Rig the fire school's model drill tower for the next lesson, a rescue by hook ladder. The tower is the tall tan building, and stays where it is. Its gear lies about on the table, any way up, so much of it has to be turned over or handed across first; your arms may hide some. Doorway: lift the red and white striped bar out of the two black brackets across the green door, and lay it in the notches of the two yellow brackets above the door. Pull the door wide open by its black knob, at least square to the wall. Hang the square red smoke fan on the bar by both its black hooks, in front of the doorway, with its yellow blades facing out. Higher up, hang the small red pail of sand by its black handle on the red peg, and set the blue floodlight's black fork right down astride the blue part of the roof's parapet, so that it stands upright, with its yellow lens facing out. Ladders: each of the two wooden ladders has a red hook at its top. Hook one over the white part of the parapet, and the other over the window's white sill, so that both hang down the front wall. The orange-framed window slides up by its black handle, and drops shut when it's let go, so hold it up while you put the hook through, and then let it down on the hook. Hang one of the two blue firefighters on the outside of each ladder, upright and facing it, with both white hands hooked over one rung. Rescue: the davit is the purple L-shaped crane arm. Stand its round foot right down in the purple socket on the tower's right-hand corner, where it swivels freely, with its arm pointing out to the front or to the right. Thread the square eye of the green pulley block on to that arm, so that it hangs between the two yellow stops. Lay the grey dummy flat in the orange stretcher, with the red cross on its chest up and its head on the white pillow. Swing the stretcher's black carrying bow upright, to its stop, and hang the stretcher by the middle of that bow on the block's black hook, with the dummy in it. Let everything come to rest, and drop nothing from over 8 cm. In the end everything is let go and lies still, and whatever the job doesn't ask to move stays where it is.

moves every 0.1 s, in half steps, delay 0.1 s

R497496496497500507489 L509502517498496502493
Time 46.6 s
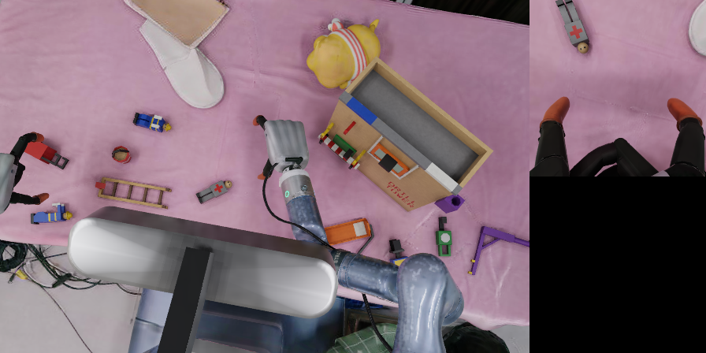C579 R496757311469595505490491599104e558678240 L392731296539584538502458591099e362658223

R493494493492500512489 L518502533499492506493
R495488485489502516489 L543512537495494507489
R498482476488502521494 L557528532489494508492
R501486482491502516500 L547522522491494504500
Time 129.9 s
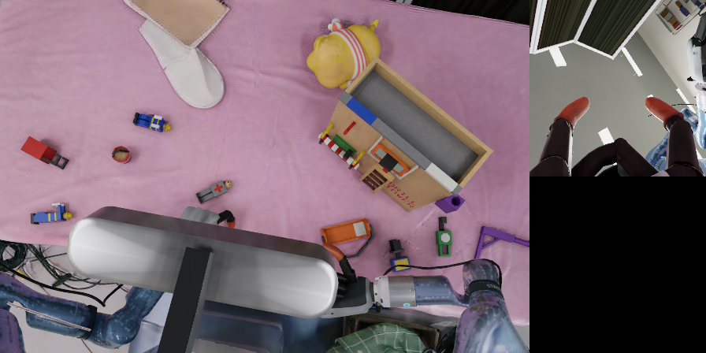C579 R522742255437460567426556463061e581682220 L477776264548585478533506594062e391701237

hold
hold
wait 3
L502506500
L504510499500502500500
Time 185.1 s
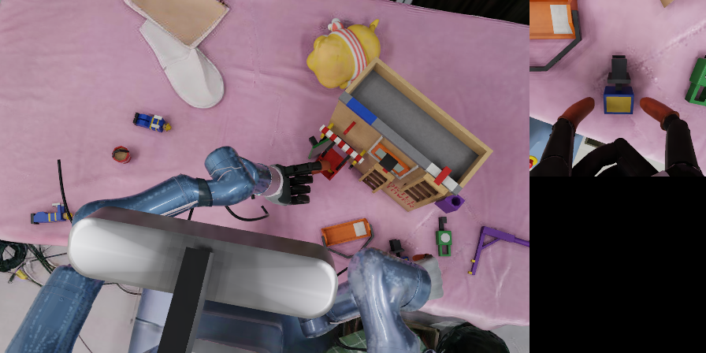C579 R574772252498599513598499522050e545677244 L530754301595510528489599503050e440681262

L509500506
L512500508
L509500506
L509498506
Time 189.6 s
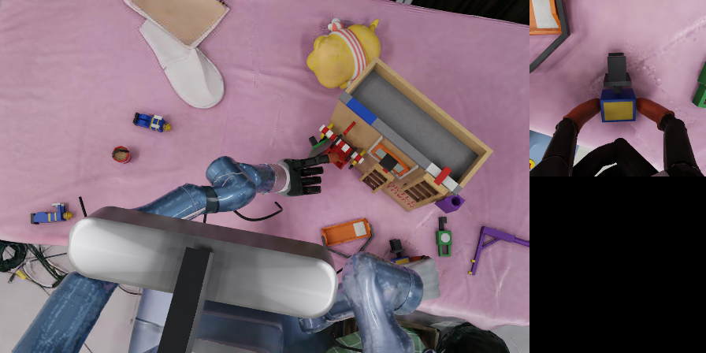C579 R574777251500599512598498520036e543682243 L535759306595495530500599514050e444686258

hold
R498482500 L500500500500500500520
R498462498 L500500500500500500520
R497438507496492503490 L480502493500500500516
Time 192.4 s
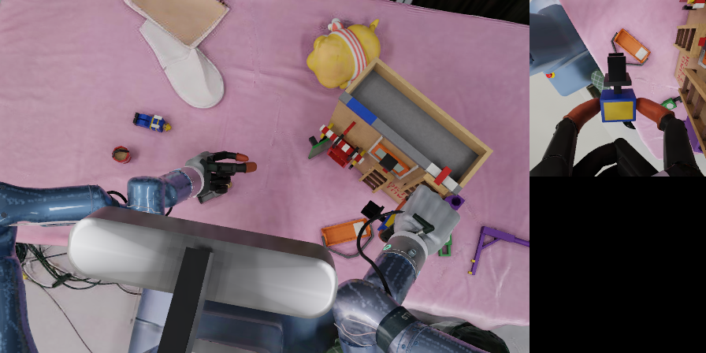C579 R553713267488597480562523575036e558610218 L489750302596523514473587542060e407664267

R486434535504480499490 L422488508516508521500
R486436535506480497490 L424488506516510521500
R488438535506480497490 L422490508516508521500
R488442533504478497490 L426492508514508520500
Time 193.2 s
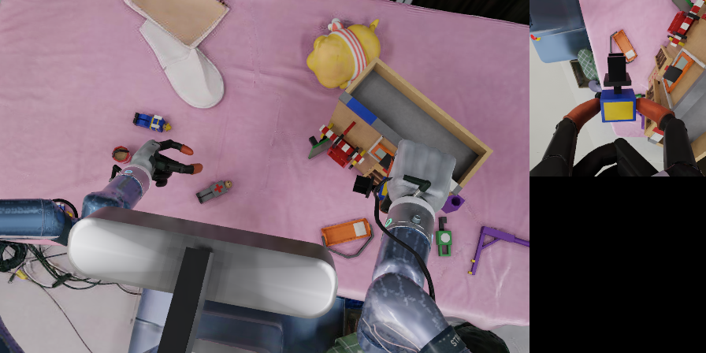C579 R547691279503598480533518593036e562605203 L461746303588547508459566563056e394654263

R493448538508474490490 L428500509516508521500
R497460529507482493490 L445500508511506516500
R500462531508482490490 L444502506511508516500
R497456539510474486490 L434504508516510519500
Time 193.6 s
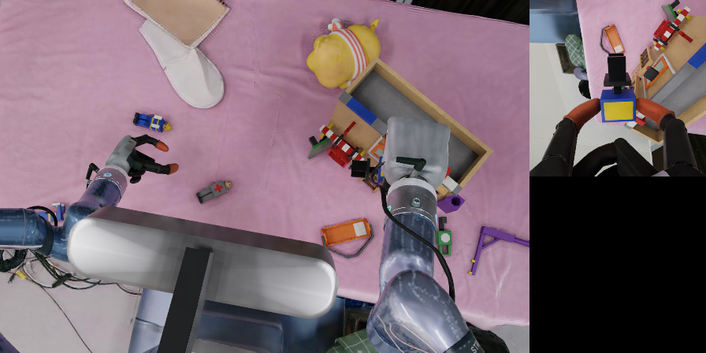C579 R544683285513598485517513598036e563604200 L449747304582557507456554571056e390653260

R499466529509484492490 L450504507511504514500
R501472528508486490490 L456504506510506512500
R502470534509476482490 L446506506513510516500
R500466543512472479490 L432512508514508520500
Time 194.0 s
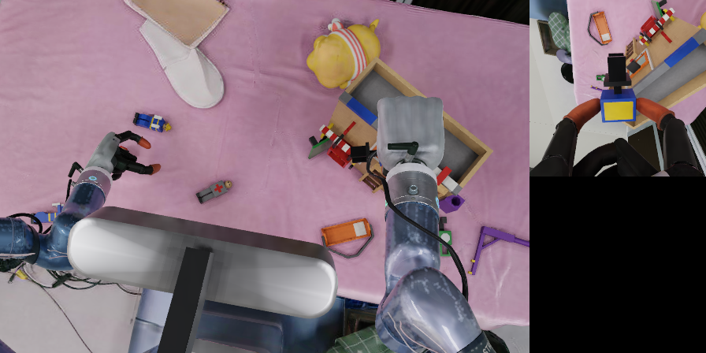C579 R543676292524597494501506600036e564604199 L439748305576565508455543578056e386653257

R501470540514474479490 L439512509516508519500
R503474540514474479490 L445514508513508518500
R505482538514474477490 L448516506513508518500
R507488535516476475490 L452516507513508516500
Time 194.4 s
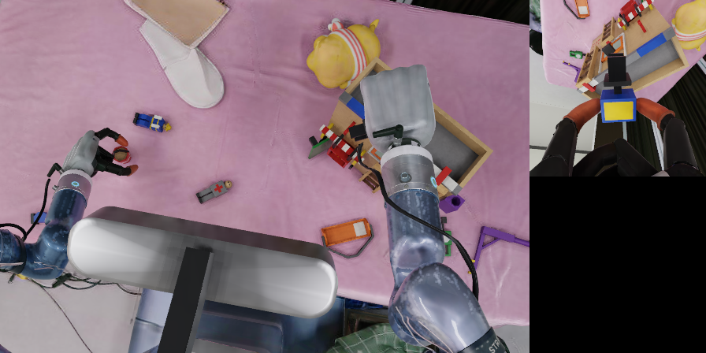C579 R542670300539592510480498598036e565605200 L427750306567573510456529585056e382656254

R506494531515478473490 L452518507511506516500
R503498530515478473490 L459518510511506516500
R503500530515478473490 L465520509511506514500
R505504528515480471490 L469520506510506512500
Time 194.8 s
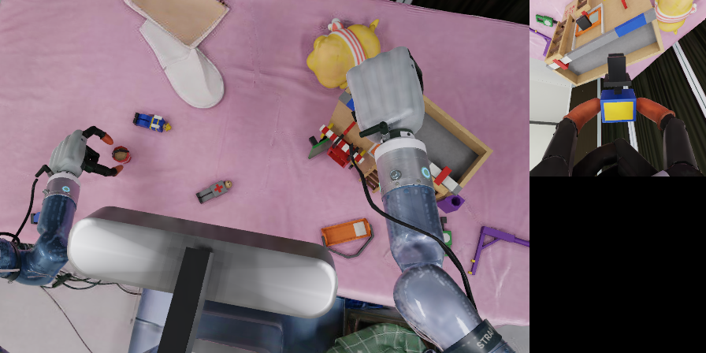C579 R542668307552580529462491592036e566607202 L419754308560579512458517589056e379660252

R505506526517482470490 L469520506510506512500
R504510524519482470490 L475522507510506512500
R504516522519484470490 L481524508510504512500
R504520520517486472490 L489524506508504511500
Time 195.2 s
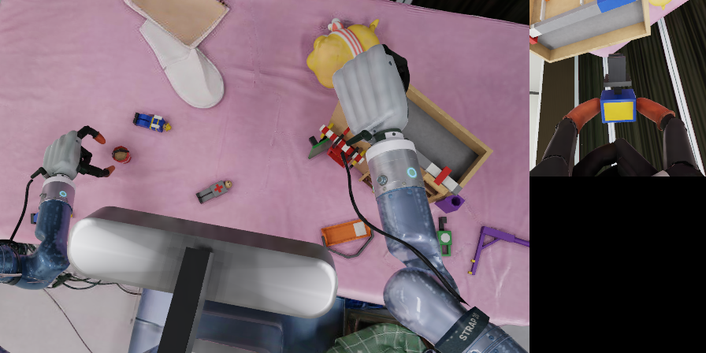C579 R542669313562563547447490584036e570612207 L414759309553583516461507592056e379666250

R501522518517486472490 L491524508508504509500
R503524514519486472490 L495522507505504507500
R502530510521486470490 L497522505505502507500
R501536508521488470490 L501520506503502506500
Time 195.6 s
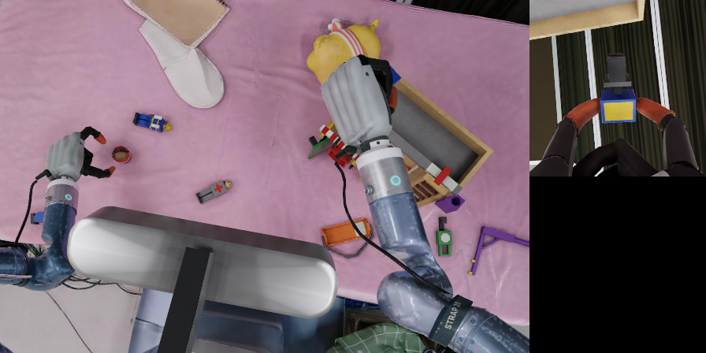C579 R541673316567541562435491576036e574620215 L413764310549586518464501593056e380672250

R499540504519488472490 L505518505
R498546500519490472490 L507516507
R502546498519492472490 L509516504
R502532498512496486490 L505508503
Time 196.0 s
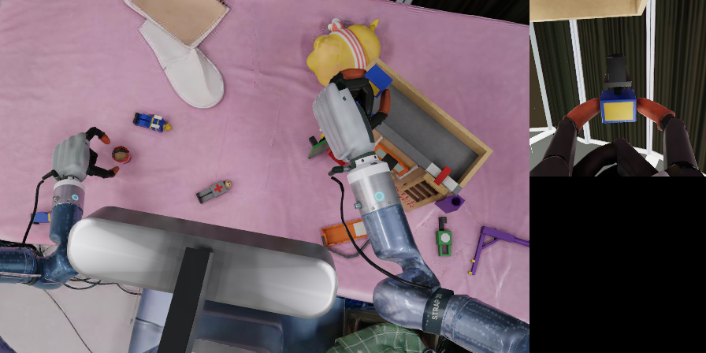C579 R540680317567515572427496568036e577631222 L414767311547586518465500594056e382676250

R504524497510496488490
R505520495513496483490 L499500504
R505526493510498486490 L499500504
R504520497505500495490
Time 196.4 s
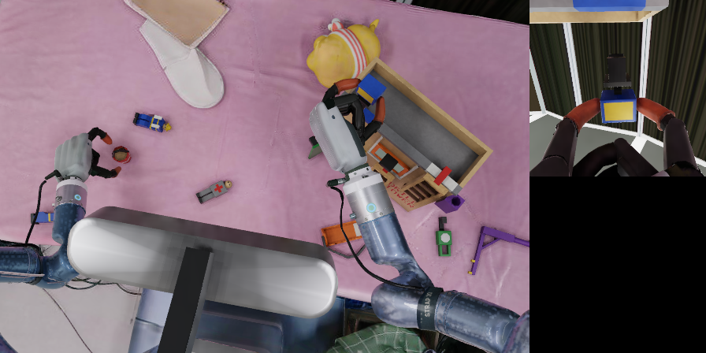C579 R539686316565502576424499565036e578640226 L414768311547586518465500594056e383677250

R506516499
R508512501
R506510501
R506510501
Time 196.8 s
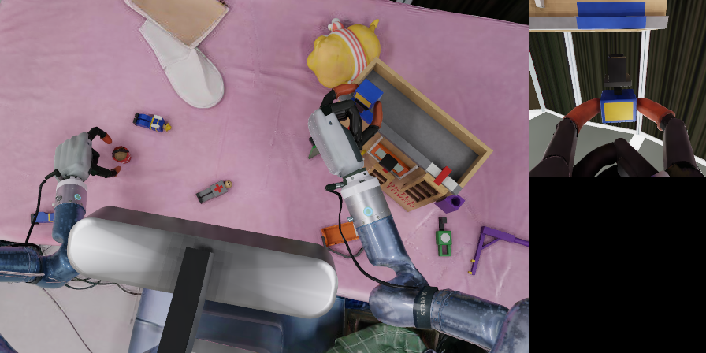C579 R539689315565501576424499565036e578644227 L414768311547586518465500594055e383677251

R506510499e508516497
R506510501502500498490
R504506501
R506502501
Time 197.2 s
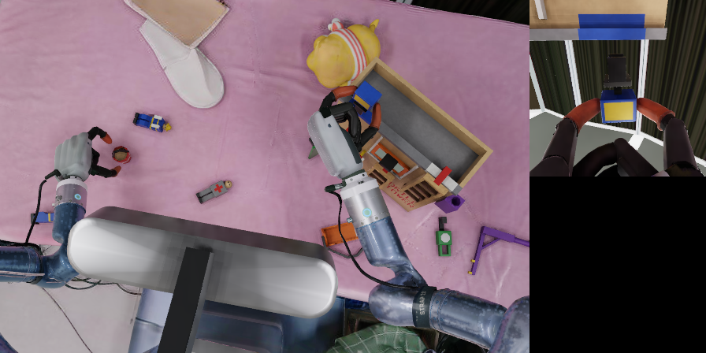C579 R539691315565500576424500565036e579646227 L414768311547586518465500594055e383677251

R506498501
R506498501
R506498501
R506498501
R506498501
R504498499
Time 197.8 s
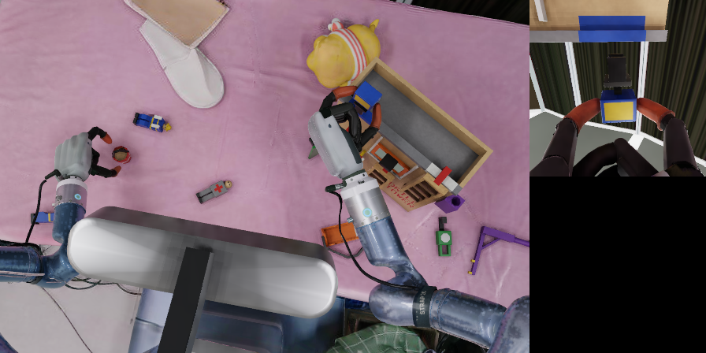C579 R540691316565500576424500565036e579647227 L414768311547586518465500594055e383677251

hold
hold
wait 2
R500502498500500502490
R502504498499500504490
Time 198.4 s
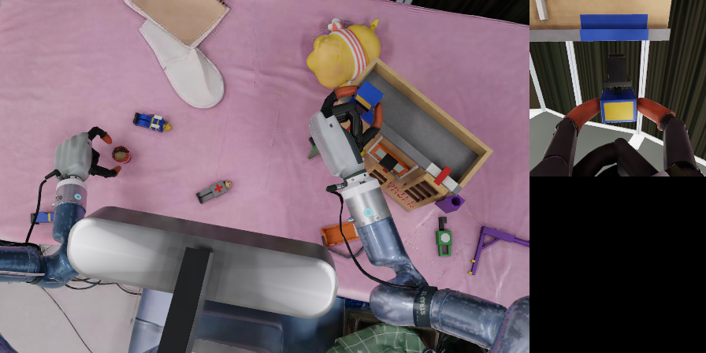C579 R540691315565499576424499565036e579647227 L414768311547586518465500594055e383677251

R502508498499498506490
R500508498499498506490
R502508498499500506490
R502506498
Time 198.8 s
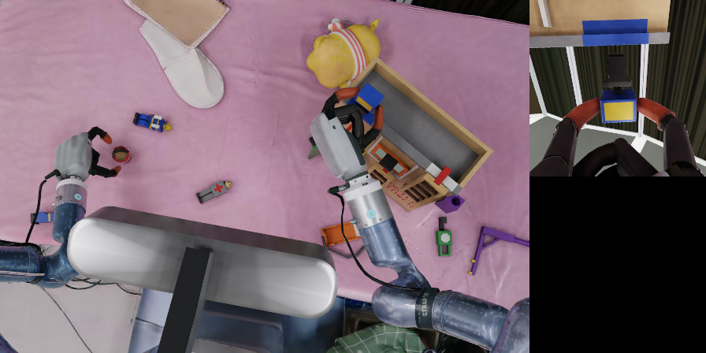C579 R540692315564502577424497564036e580647227 L414768311547586518465500594055e383677251

hold
hold
R498506502
R498510502
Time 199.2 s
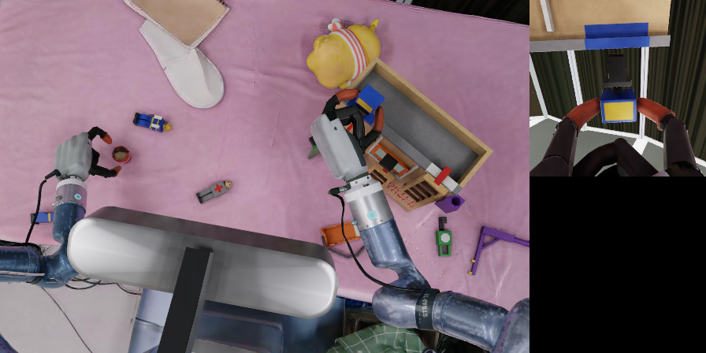C579 R541693315564503576424496564036e580648226 L414768311547586518465500594055e383677251

R500512500
R500512500
R500512500
R500512500
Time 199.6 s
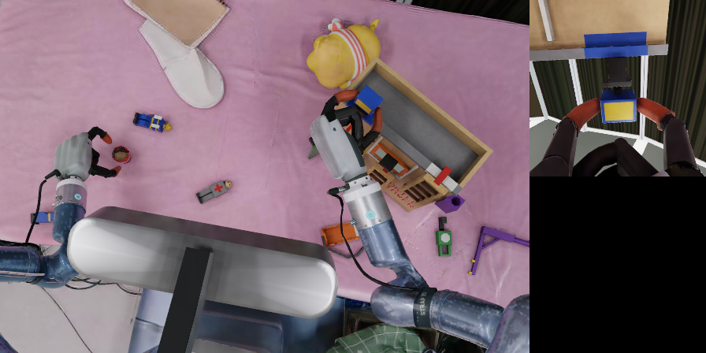C579 R541695315564503576424496564036e580650227 L414768311547586518465500594055e383677251

R500512500
R500514500
R500514500
R500514500
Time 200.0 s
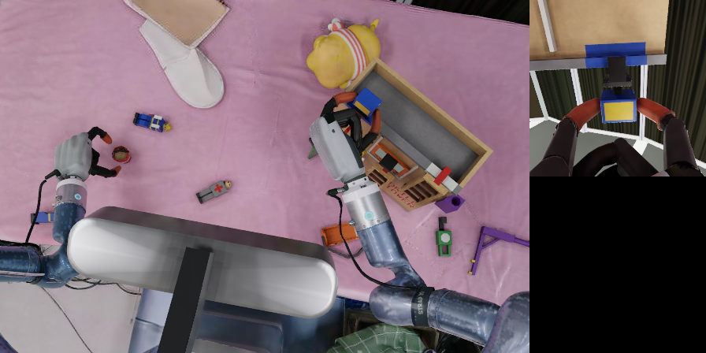C579 R541697315564503577424496564036e580652227 L414768311547586518465500594055e383677251

R500512500
R500512500
R500508500
hold
